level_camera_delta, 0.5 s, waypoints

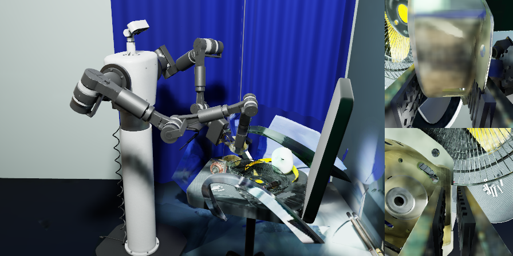R 216 693 1599, -11 95 28, -23 25 -94, 9. L 189 679 1652, 62 40 -68, 27 -91 -31, 31. Camera 884, 0 34 94, 100 0 0

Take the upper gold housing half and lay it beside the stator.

R500500500500500500491 L499500499500500500517
